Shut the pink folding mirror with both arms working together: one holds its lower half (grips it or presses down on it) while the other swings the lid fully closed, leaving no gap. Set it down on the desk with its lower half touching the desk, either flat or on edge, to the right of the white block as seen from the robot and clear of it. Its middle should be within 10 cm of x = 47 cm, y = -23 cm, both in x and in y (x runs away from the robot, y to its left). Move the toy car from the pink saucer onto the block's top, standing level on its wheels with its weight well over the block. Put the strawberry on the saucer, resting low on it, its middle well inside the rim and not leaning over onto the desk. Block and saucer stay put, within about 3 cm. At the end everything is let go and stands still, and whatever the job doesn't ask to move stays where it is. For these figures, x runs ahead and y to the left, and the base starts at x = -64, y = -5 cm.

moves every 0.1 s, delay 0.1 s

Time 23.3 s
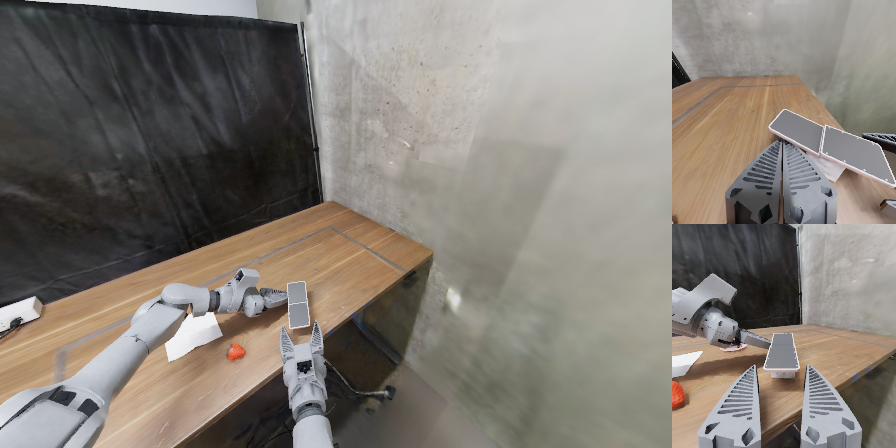C530 R472659369479520596598501521084e544608232 L462662402571547553560501420000e405583279 E500530

hold
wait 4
R500500500500500500493
R500500500500500500493
R500500500500500500486
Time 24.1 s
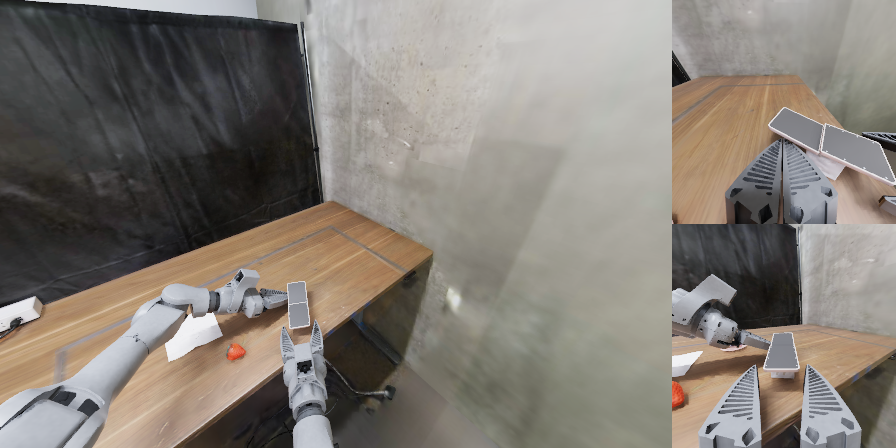C530 R472659369479520596598501521080e544608232 L462662402570547553560501420000e405583279 E500530

R500500500500500500486
R500500500500500500486
R500500500500500500486
R500500500500500500486
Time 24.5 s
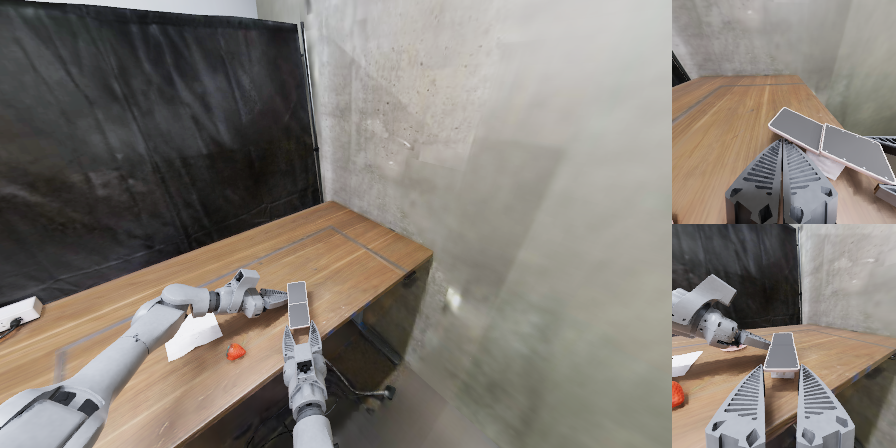C530 R472659369479520596598501521062e544608232 L462663402571547553560501420000e405583279 E500530

R500500500500500500486
R500500500500500500493
R500500500500500500493
R500500500500500500493
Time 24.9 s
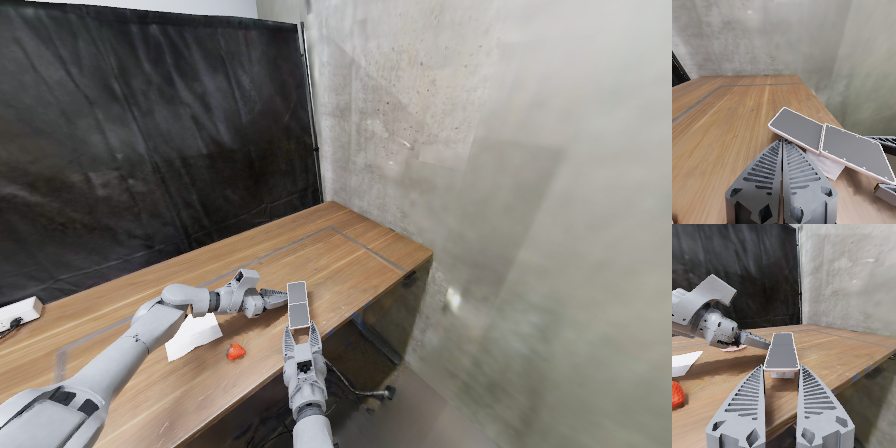C530 R472659369479520596598501521061e544608232 L462663402571547553560501420000e405583279 E500530

hold
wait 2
L502489498499502501500
L504479495499503501500
L505467492
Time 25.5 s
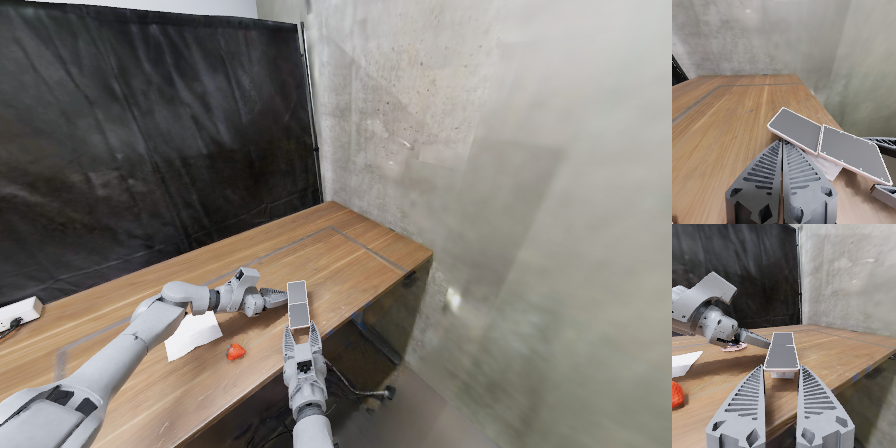C530 R472659369479520596598501521061e544608232 L463660401571548551558501419000e404582278 E500530

L506461487
L508464477
L509472468
L511486460
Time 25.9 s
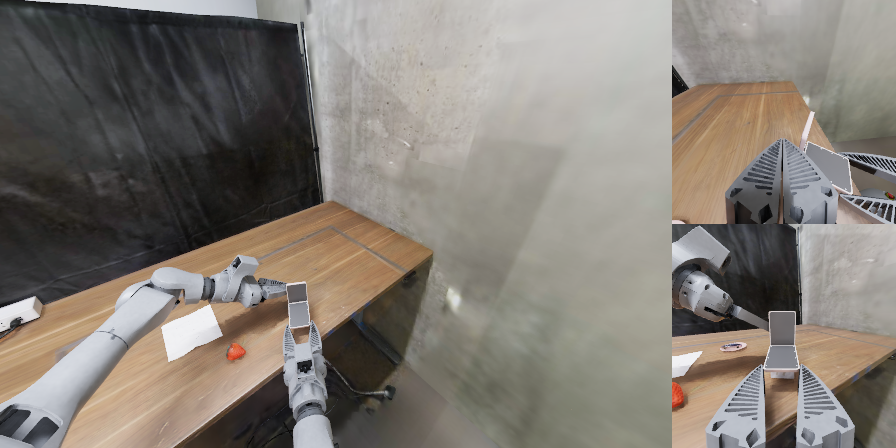C530 R472659369479520596598501521061e544608232 L465646396571548551558502418000e397582269 E500530

L512495456
L513507457
L513515461
L511516470
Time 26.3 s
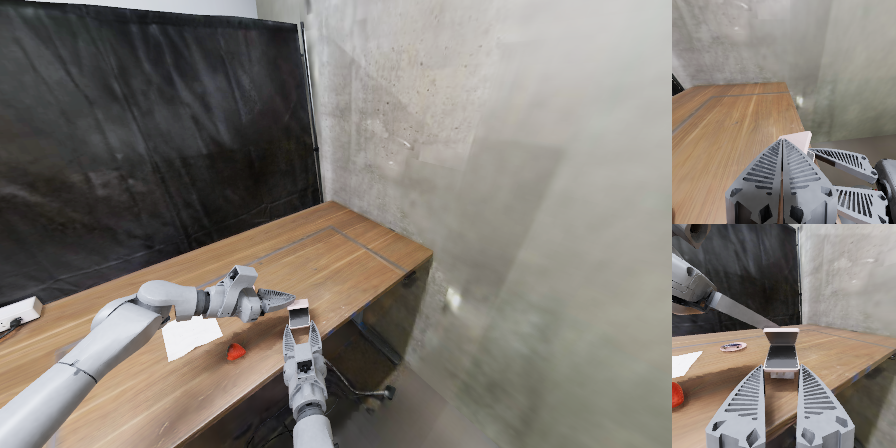C530 R472659369479520596598501521061e544608232 L469645381571549551557502418000e393582255 E500530

L510512479
L506505490
L503500497
L501497501
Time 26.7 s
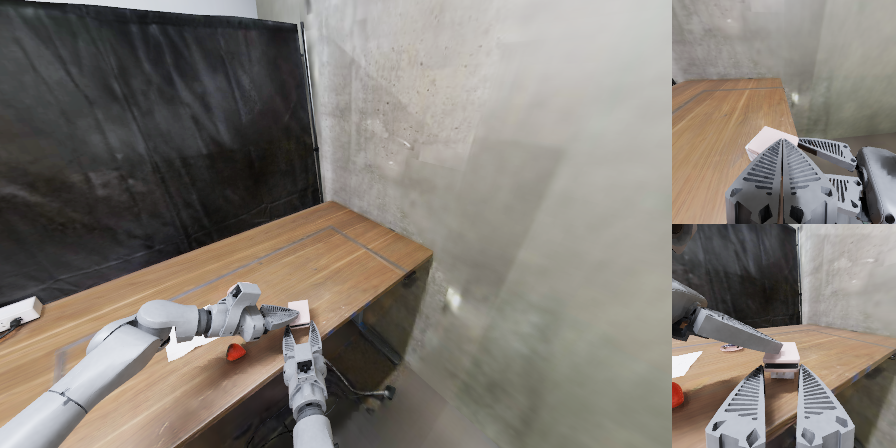C530 R472659369479520596598501521061e544608232 L472650373571549550557501418000e393584249 E500530

L501496502
L500496501
L500497501
hold
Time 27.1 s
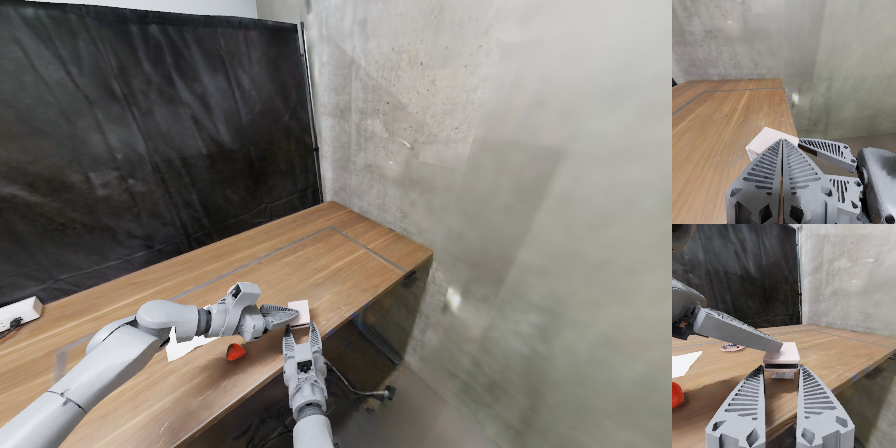C530 R472659369479520596598501521061e544608232 L472650373571549550557501418000e393584249 E500530

hold
L501500500
L501502500
L500503500
L500504500
L500505500
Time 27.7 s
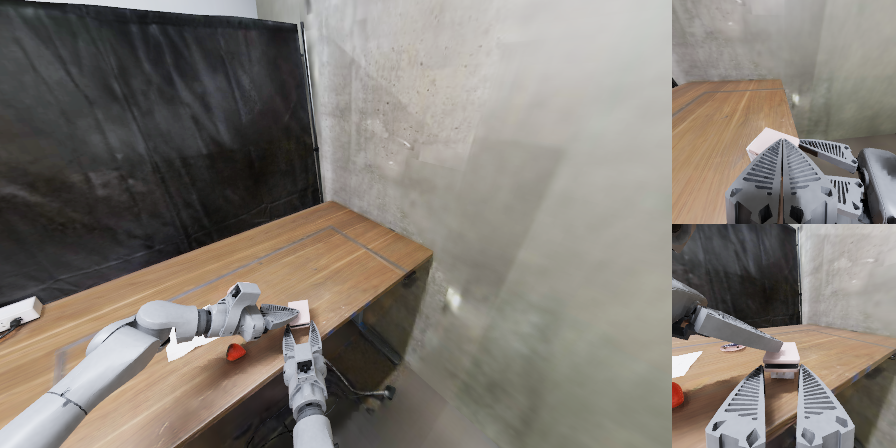C530 R472659369479520596598501521061e544608232 L472650374571548551557501418000e393584249 E500530

L500505500
L500504501
L500504500
L500504500
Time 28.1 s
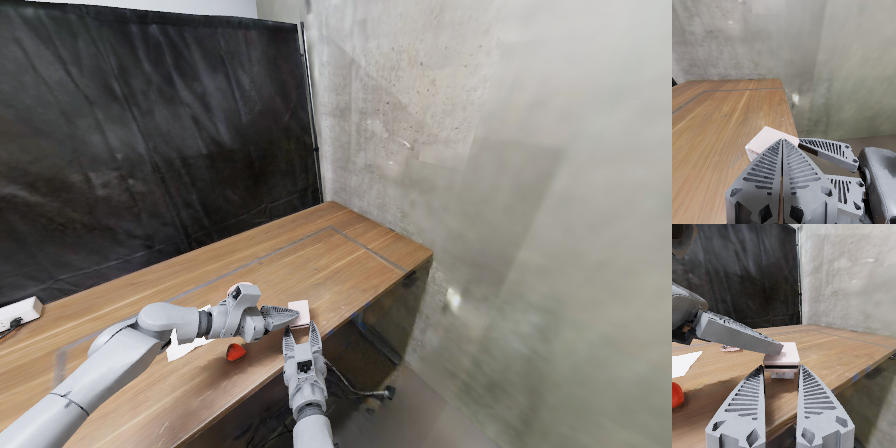C530 R472659369479520596598501521061e544608232 L472651374572548551558501418000e394584249 E500530

L500505500
L499506500
L499505501
L499505501
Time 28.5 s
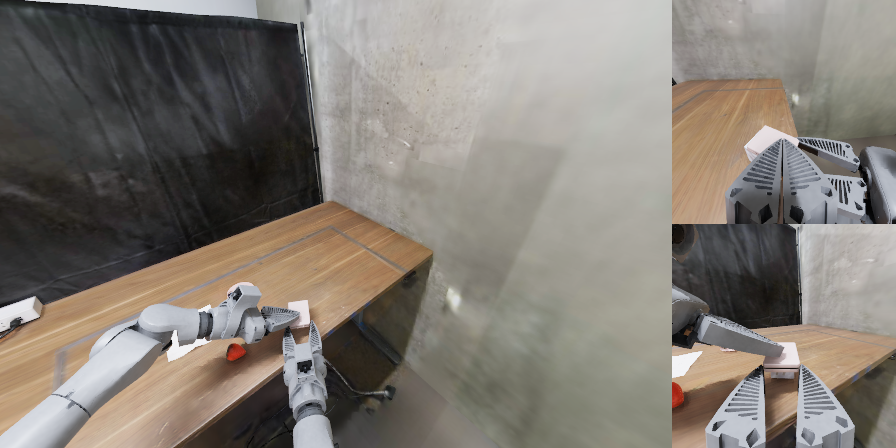C530 R472659369479520596598501521061e544608232 L473652374572548551558500418000e394584249 E500530

L499504500
L499503500
L499503500
L499503500
L499503500
L499502500
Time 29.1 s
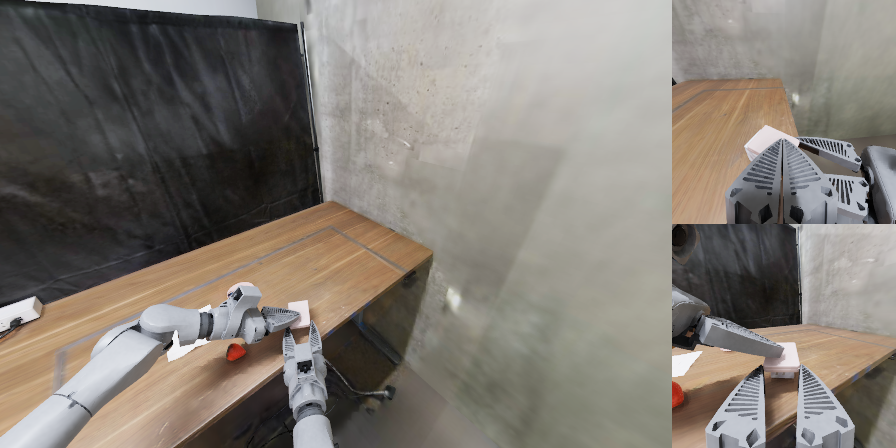C530 R472659369479520596598501521061e544608232 L473652374572548551558501418000e394585250 E500530

hold
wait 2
L498492498500501500540
L496483497500501500540
L489472501500500501540
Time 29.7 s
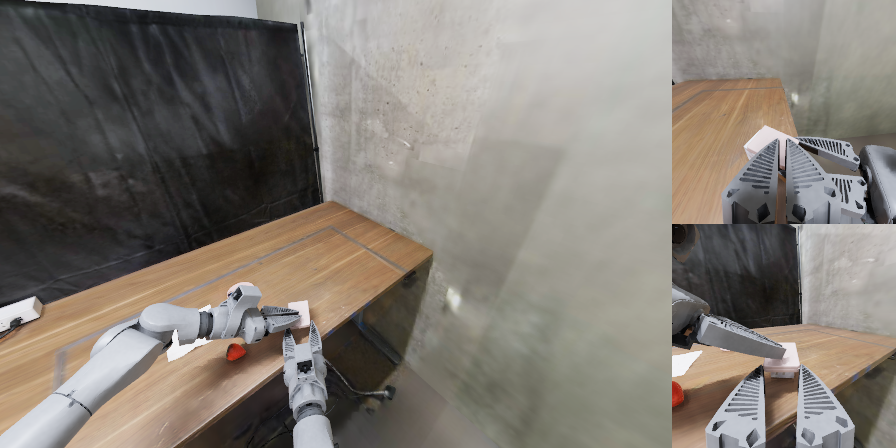C530 R472659369479520596598501521061e544608232 L472651374572548550557501418022e393584250 E500530

L487466501499500501517
R501491502 L472479514498501512507
R502483503 L460495525496502522500
R506481511 L449498538497502527500
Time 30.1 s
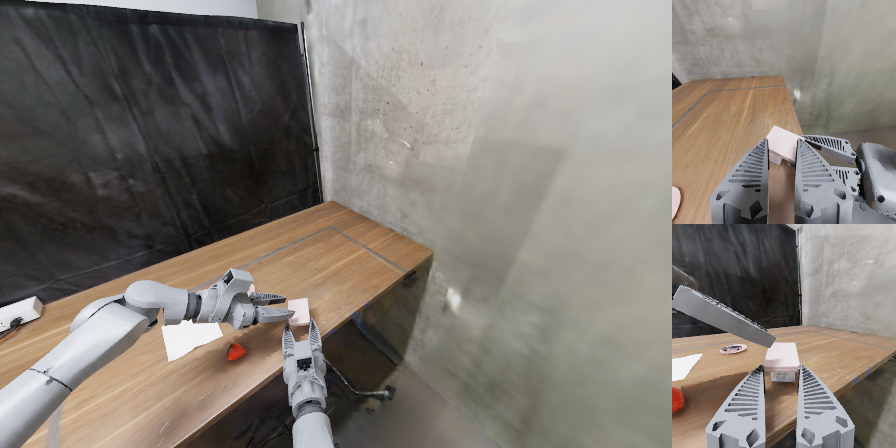C530 R472656370479520596598501521061e545608232 L464645376566558548556505417049e389577254 E500530

R510483518498499499490 L444495544498502527500
R516491531496498498490 L442493546498501527500
R520497541496498498490 L442489548499501527500
R522500546496498498490 L447489547499501526500
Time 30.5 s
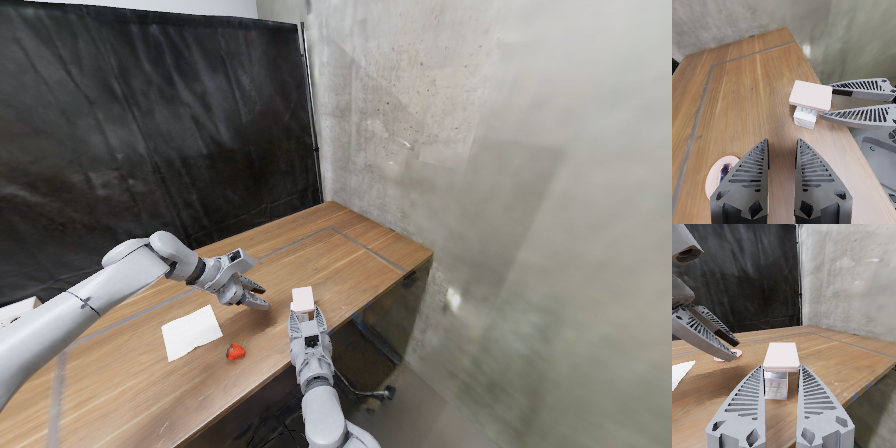C530 R477651379478523595597501523061e548609234 L442650389540582540547520414049e389564274 E500530

R521499546496498498490 L450490546499501525500
R521498547496498498490 L460496541500501516500
R521498547495498498490 L466503536501500507500
R520503544494497497490 L471514526500500504500
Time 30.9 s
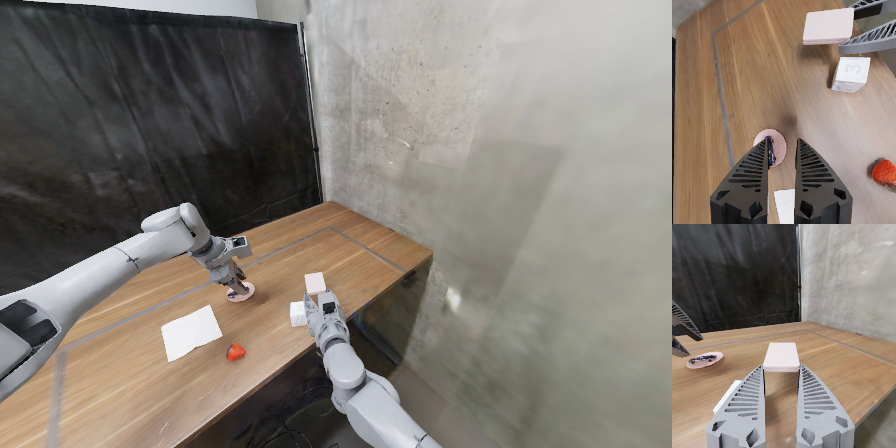C530 R485651397476530592597501525061e550609247 L422651404515591538538530413049e395556291 E500530

R519507541492497497490 L474517522500500504500e515491521
R516516534488495496490 L482512517e512490517
R513521528486494495490 L488504515501500501500
R510519521488495495490e499489535 L497501509
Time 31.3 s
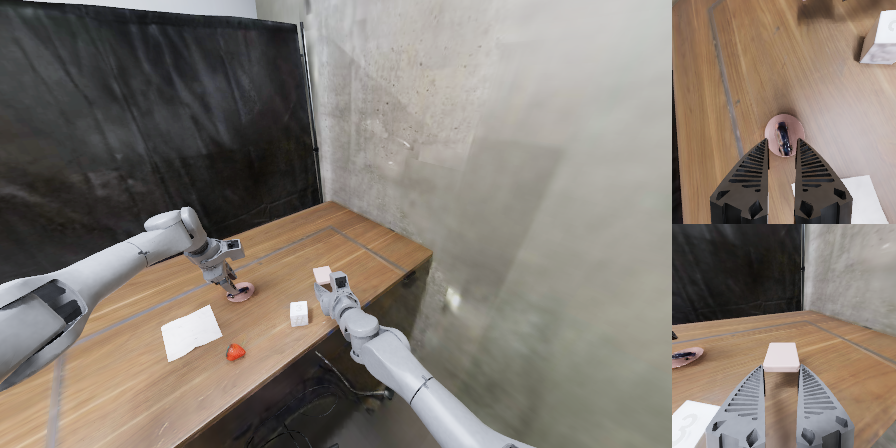C530 R491657411472543586595501531061e552607261 L410658411509592537536532412049e400554297 E500530

R508514516491496496490 L503500504
R503507507495498498490 L503499501
R503501504 L502499501
L502499501
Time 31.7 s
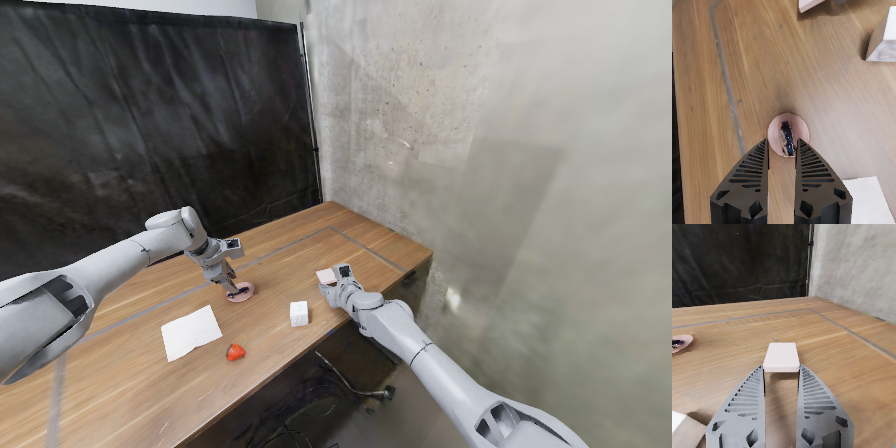C530 R493661416470553579594500535061e551604271 L410658412509592537536532413049e401553299 E500530

L502499500
L502499500
hold
hold
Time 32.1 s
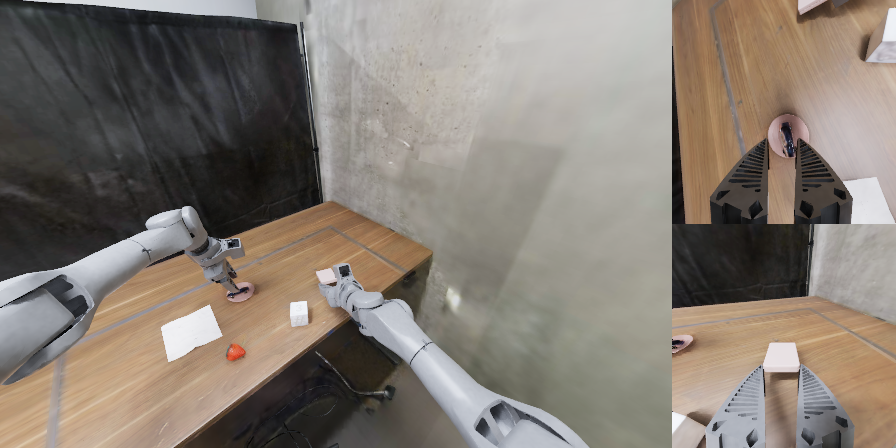C530 R493661416470553579594500535061e551604271 L411658412509592538536532412049e401553299 E500530

hold
R500502500
R500504500
R500504500
R499502500
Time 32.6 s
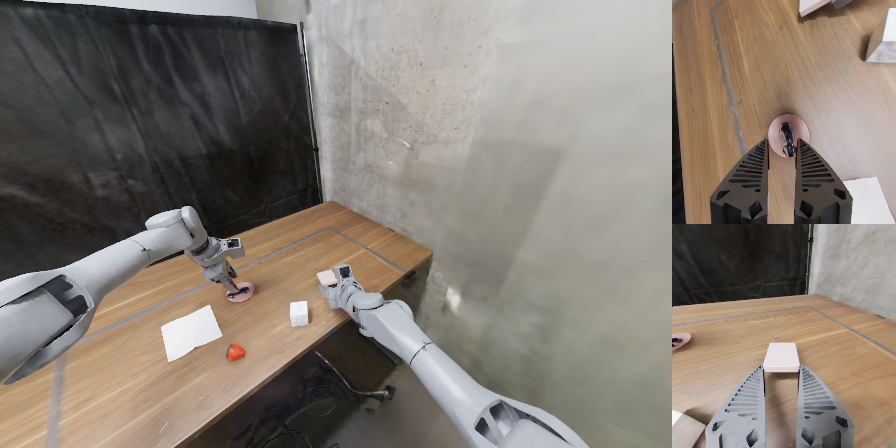C530 R494663416471554579594500535061e551604271 L410658412509592538536532412049e401553299 E500530

R498502500
R498502500
R498501500
R498501500
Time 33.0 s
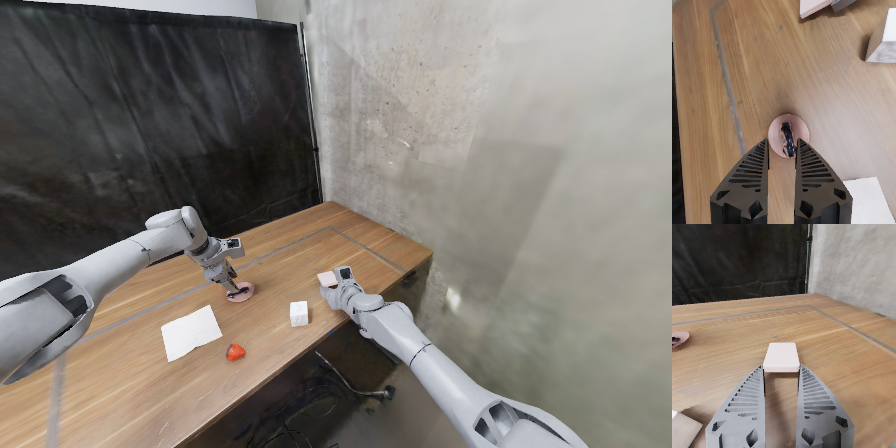C530 R494664416471554579594500534061e551604271 L410658412509592538536532412049e401553299 E500530

R498501500
R497502500
R497501500
R498501500
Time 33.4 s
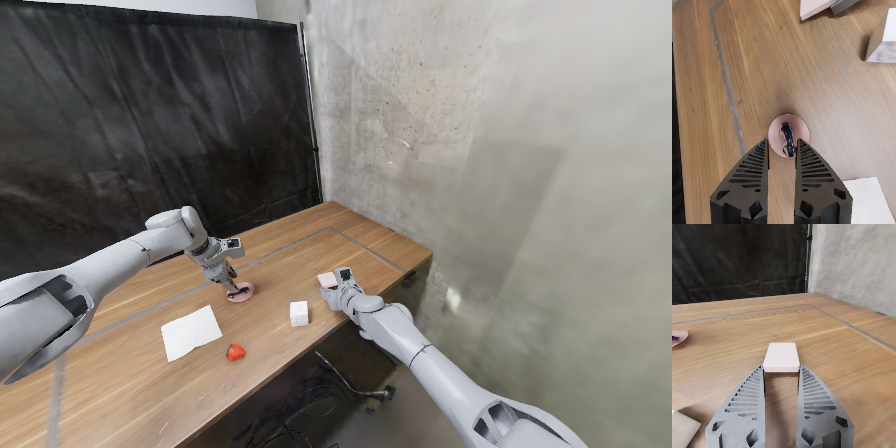C530 R494665416471554579594501534061e551604271 L410658412509592538536532412049e401553299 E500530

R498501501
R498502500
R498501500
R498500500
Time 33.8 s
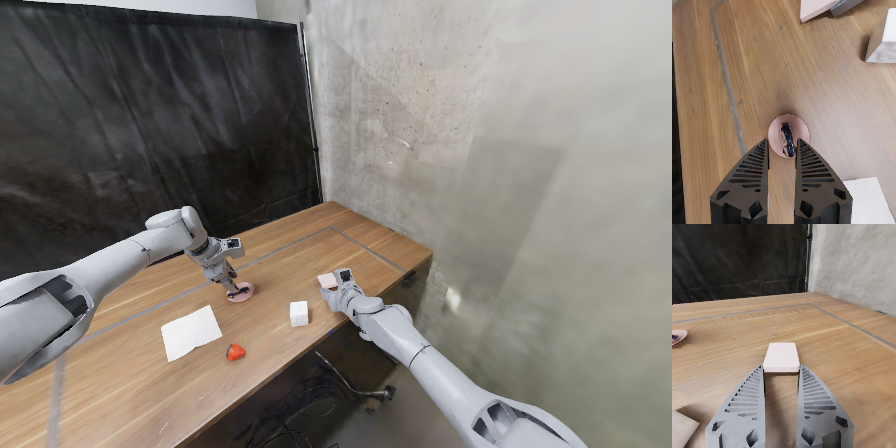C530 R494667416471554579594501534061e551603271 L411658412509592538536532412049e401553299 E500530

R498499500
R497499500
R497498500
R498498500
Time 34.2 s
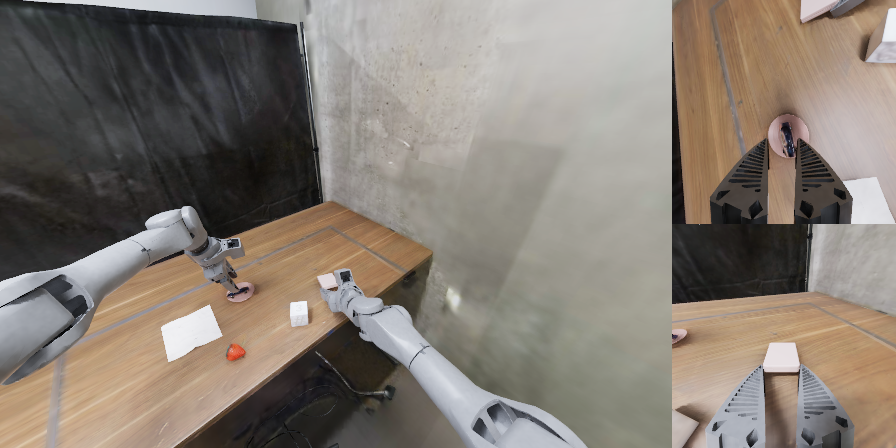C530 R494667416471554579594501534061e551603271 L411658412509592538536532412049e401553299 E500530

hold
hold
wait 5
L500500500500497500500
L500501499500493500500
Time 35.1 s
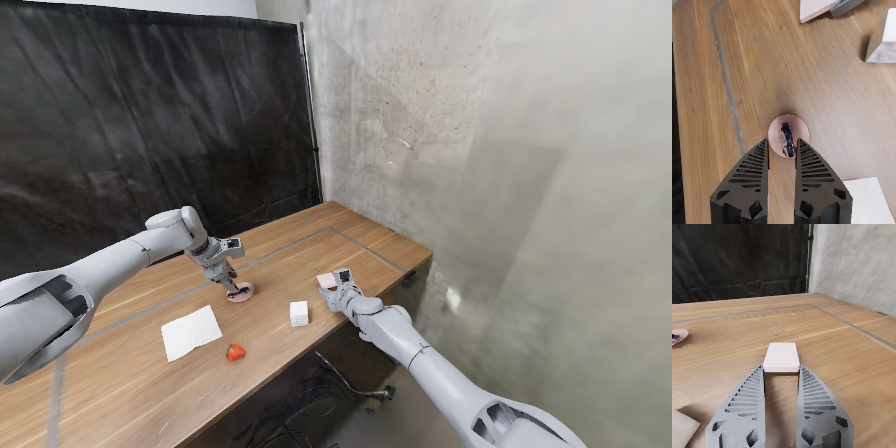C530 R494666416471554579594500535061e551603271 L410658412509592538537532413049e401553299 E500530

L501501498500489499500
L503502497500486499500
L503502497499488500500
L504503497499492500500
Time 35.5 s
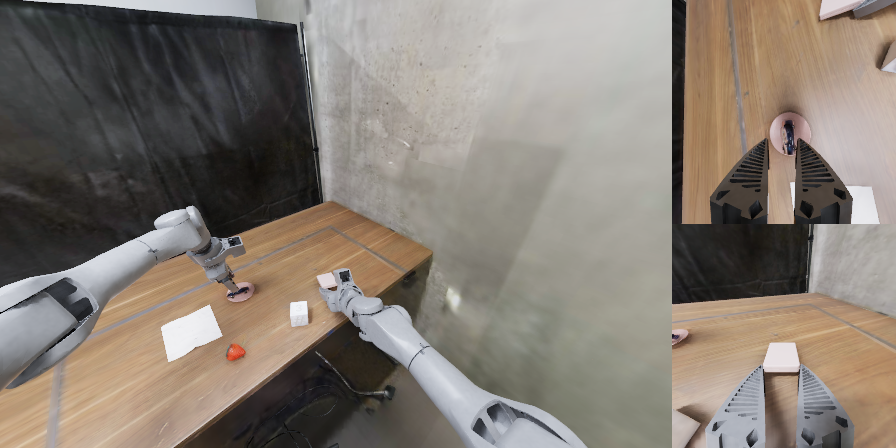C530 R494666416471554579594500535061e551603271 L409658412503592539550532420049e402555299 E500530

L503501500500496500500
L502500501
hold
hold
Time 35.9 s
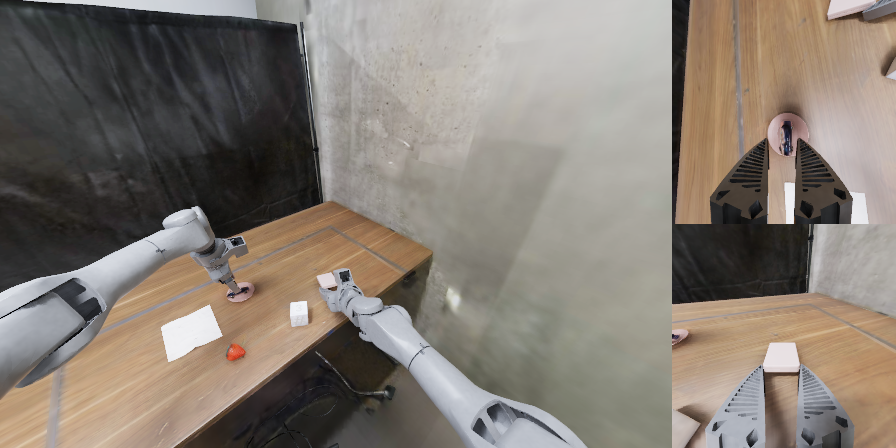C530 R494666416471554579594500535061e551603271 L410658411501592538555532423049e403556299 E500530

hold
R500500500500500500524 L501503501500501500492
R500500500500500500524 L500507502500501500492
R500500500500500500517 L500509502
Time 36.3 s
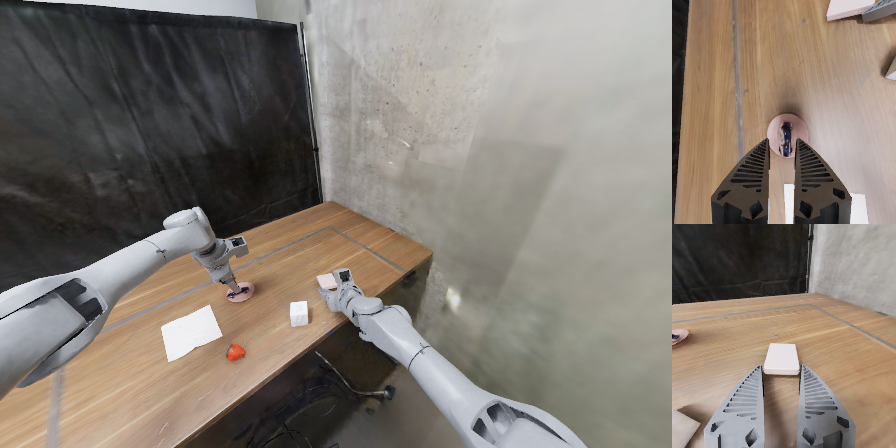C530 R494666416471554579594500535073e551603271 L411659412501592539555532422043e403556300 E500530

L501508502
L501508501
L500507501
L500507501
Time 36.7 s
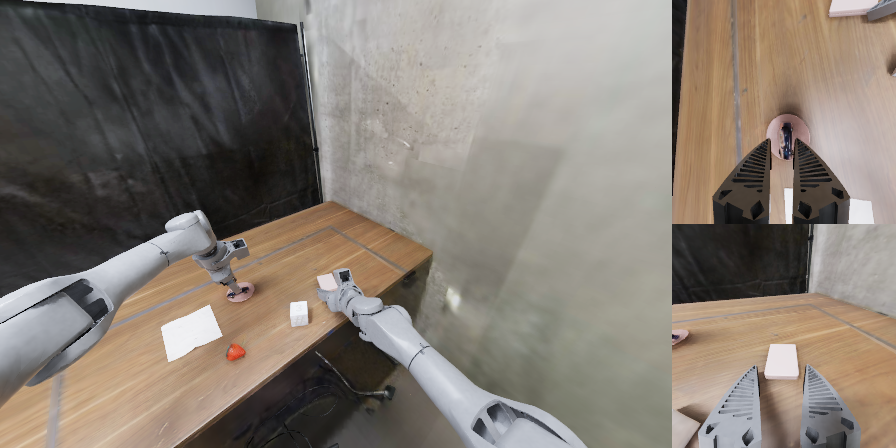C530 R494666416471554579594500535082e551603271 L410661413501592539555532423040e405557300 E500530

L501506500
L501505500
L501505500
L501505500
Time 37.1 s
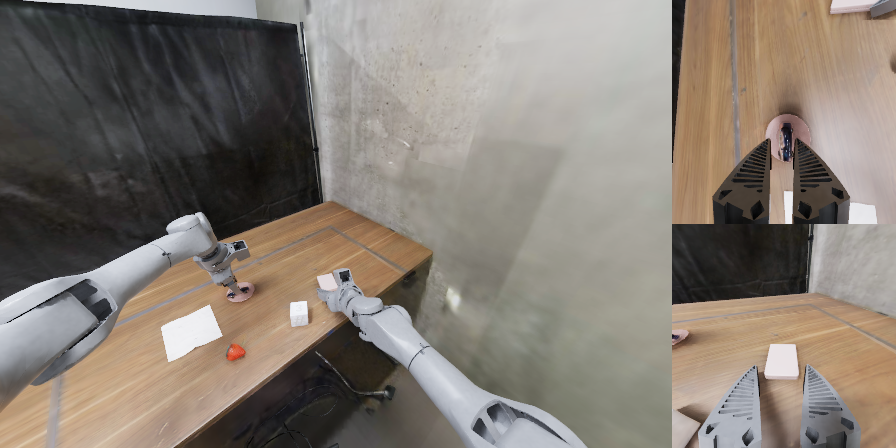C530 R494666416471554579594500535082e551603271 L410663413501592539555532423040e406557301 E500530

L501505500
L500505500
L500505500
L501504500
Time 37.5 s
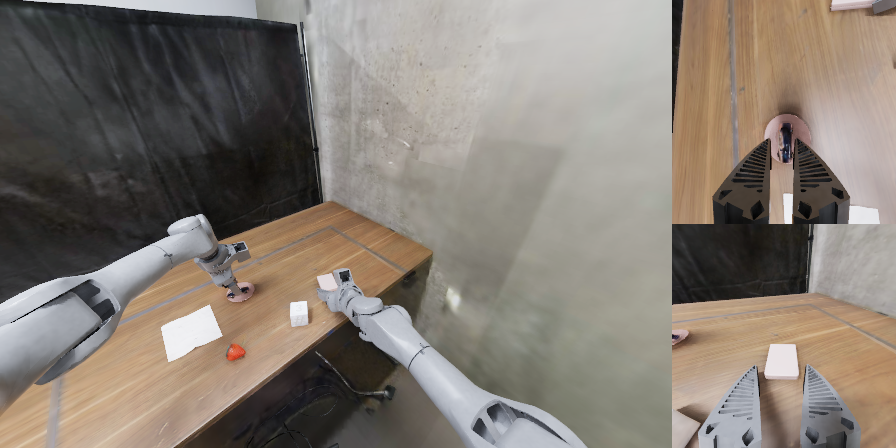C530 R494666416471554579594500535082e551603271 L410664413501592539555532423040e406557301 E500530

L501504500
L501504500
L501504500
L501504501
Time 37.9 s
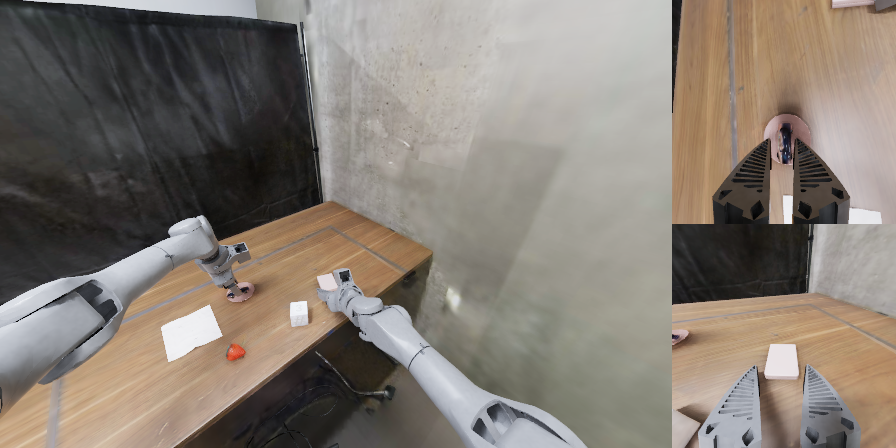C530 R494666416471554579594500535082e551603271 L410665413501592539555532423040e407558302 E500530

L500504501
L501504500
L501502501
hold
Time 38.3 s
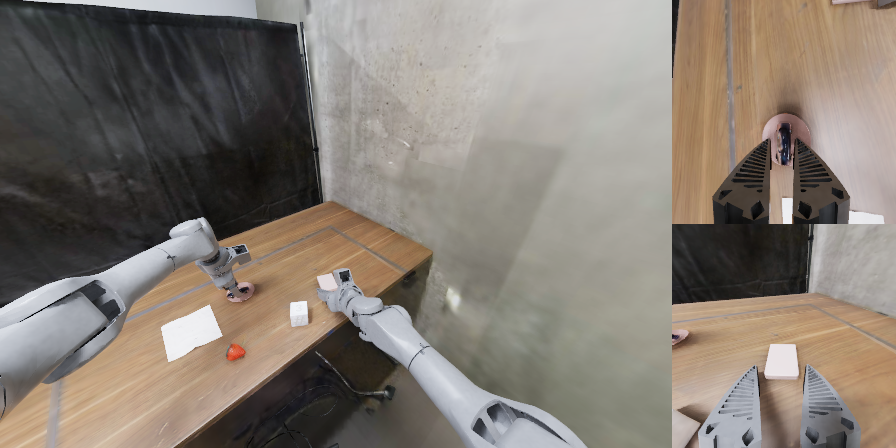C530 R494666416471554579594500535082e551603271 L410667413501592539555532422040e408558302 E500530

hold
hold
hold
hold
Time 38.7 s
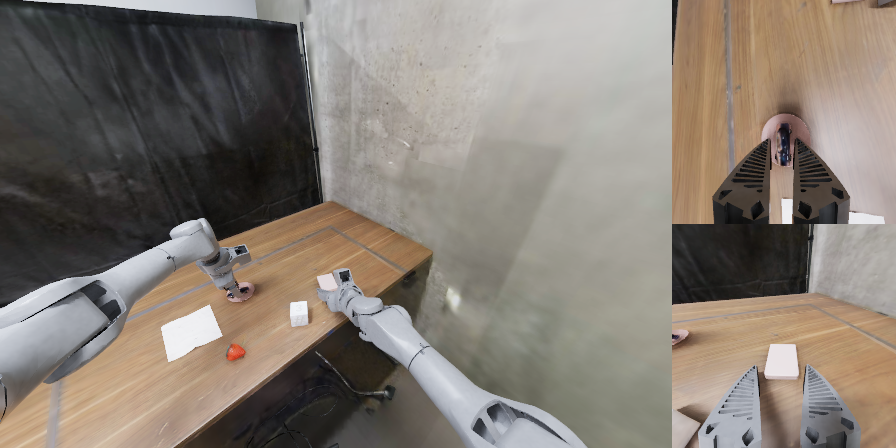C530 R494666416471554579594500535082e551604271 L411667413501592538554532422040e408558302 E500530

hold
R503496492 L500500500500500500495
R506492484 L500500500500500500495
R516488477 L500500500500500500490
R524484476 L500500500500500500490
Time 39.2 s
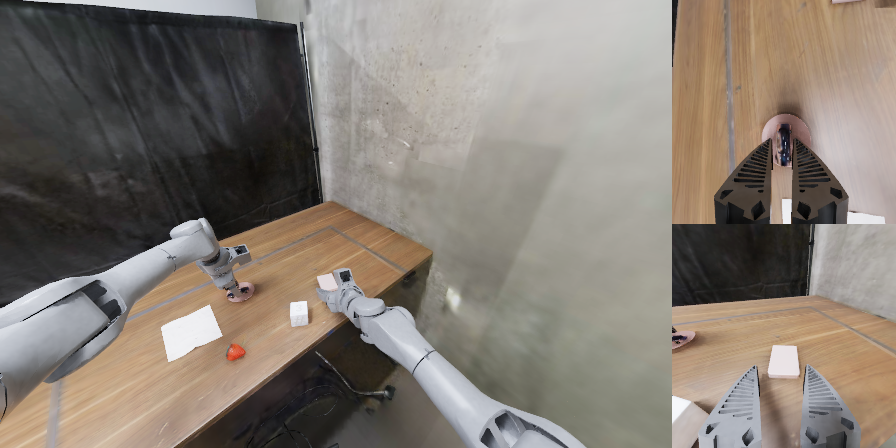C530 R494663412470553579593500536082e553605267 L411667413501592538554532422034e408558302 E500530

R531479479 L500500500500500500490
R534477482 L500500500500500500490
R528482487 L500491500500500500490
R519489490 L500482499500500500490
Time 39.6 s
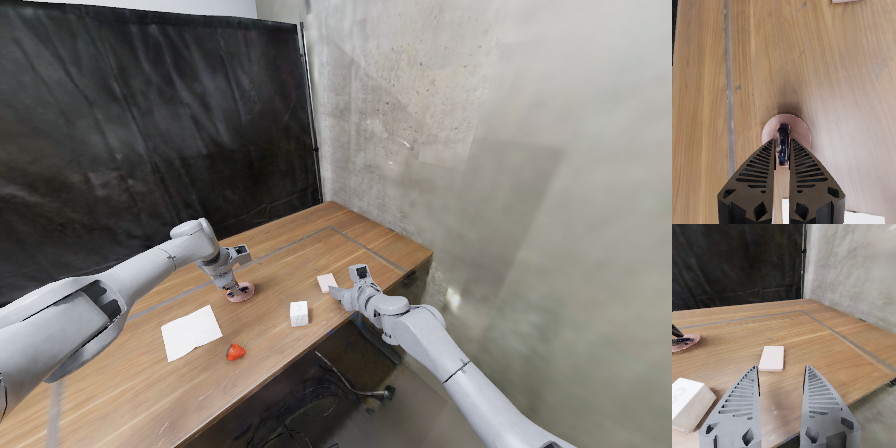C530 R506653406471553580594500535082e562608260 L411667413501592538554532422024e407558302 E500530

R509496494 L500467497500499500495
R504500497 L500457496501499501495
R500502498 L517462489501506500495
R500502499 L531472481501513499505
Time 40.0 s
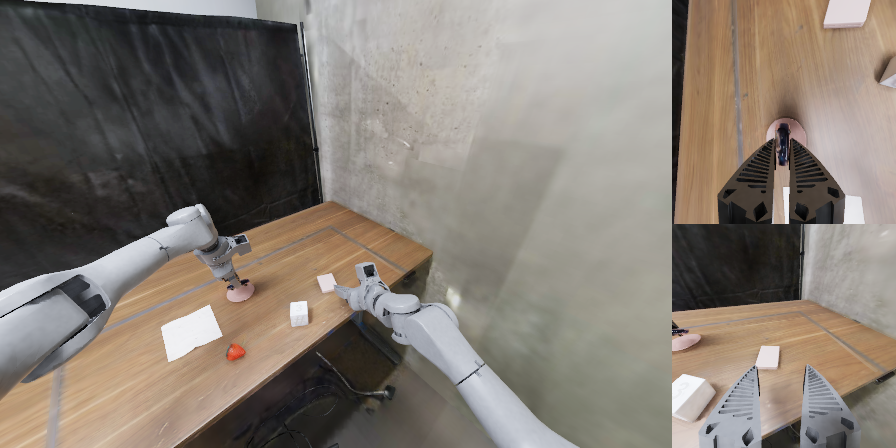C530 R509651404471553579594499535082e565609259 L415655412503592538553531421024e403555299 E500530

R501502499 L543483473501517499500
L550489469501519498500
L555492466500520498500
L554492467500519498500e489492489
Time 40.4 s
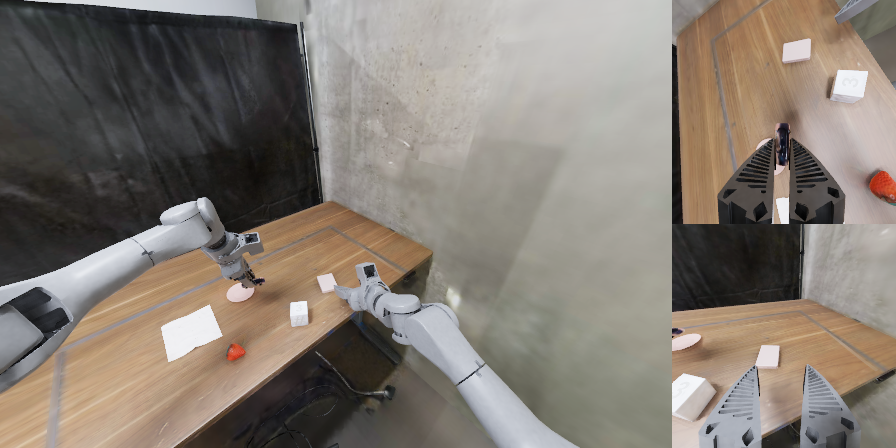C530 R509651404471553579594500535082e565609259 L433647402514591538533532411024e396554293 E500530

L552495469500516498500e492493494
L545496475501514499500
L540503478501509499500
L536510478500506499500
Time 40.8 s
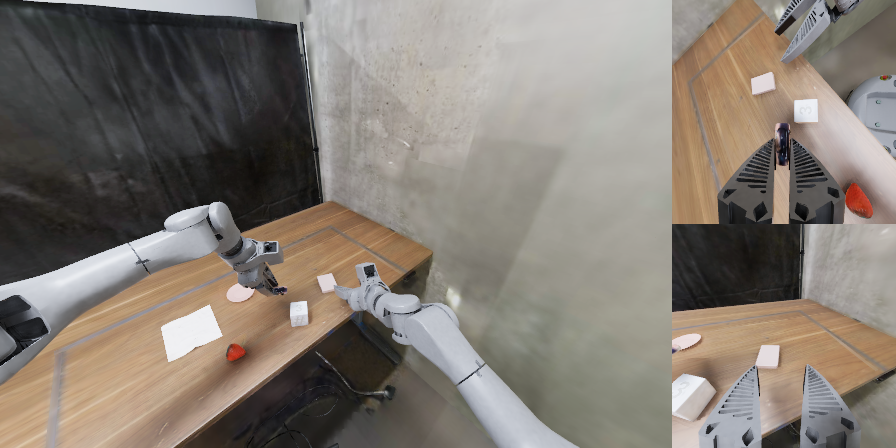C530 R509651404470553579594500535082e565609259 L454645391524591535515532406024e394553291 E500530

L526512482499503500500
L519509488
L508504496
L502501499e499496501
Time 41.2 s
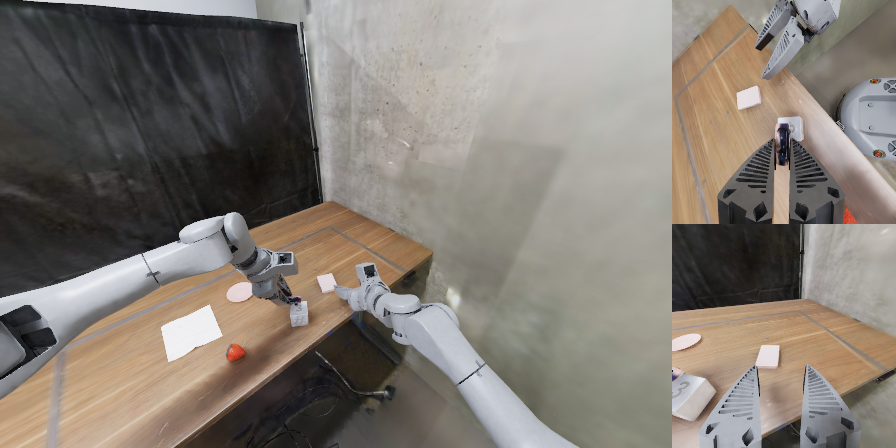C530 R509651404470553579594500535082e565609259 L464649385527591532511531405024e395556291 E500530

L498501500e498495500
L498497501
L498498501
hold
